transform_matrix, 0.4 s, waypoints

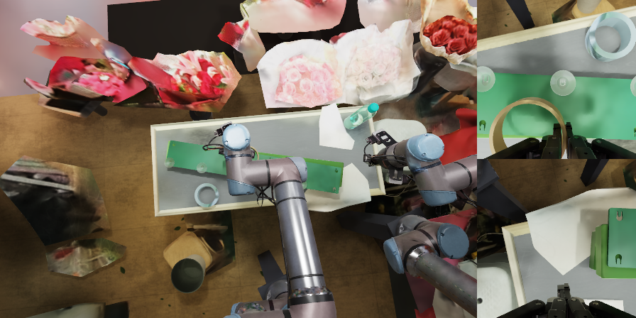R 352 -213 166, 0 0 -100, 54 84 0, 0. L 594 235 158, 0 0 -100, 54 84 0, 7. Camera 444 295 1176, 13 -6 -99, -43 -90 0
right matrix: -0.840 0.542 0.001 0.352 0.542 0.840 0.002 -0.213 0.000 0.002 -1.000 0.166; gripper: 0.000
left matrix: -0.841 0.541 -0.003 0.594 0.541 0.841 0.004 0.235 0.004 0.002 -1.000 0.158; gripper: 0.007

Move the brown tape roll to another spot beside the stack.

right matrix: -0.840 0.542 0.002 0.352 0.542 0.840 0.001 -0.213 -0.001 0.003 -1.000 0.166
left matrix: -0.841 0.541 0.003 0.481 0.541 0.841 0.002 0.313 -0.001 0.003 -1.000 0.128; gripper: 0.000
